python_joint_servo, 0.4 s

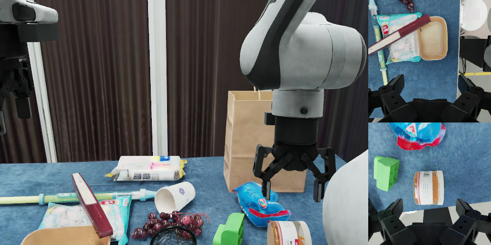R joints 18 -14 -19 -157 -4 132 -35, 335 -248 137, -21 2 -98, -12 -99 0, 85. L joints 0 -39 0 -154 -1 112 44, 325 244 296, -3 -1 -100, -100 -1 3, 85. Camera -186 -27 462, 95 -3 -32, -3 -100 0
right.servo_j([0.313, -0.243, -0.331, -2.741, -0.074, 2.302, -0.614])
right.gripper.move(0.085)
left.servo_j([-0.007, -0.689, -0.002, -2.685, -0.010, 1.959, 0.770])
left.gripper.move(0.085)

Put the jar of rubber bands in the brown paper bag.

right.servo_j([0.323, -0.187, -0.340, -2.764, -0.057, 2.377, -0.637])
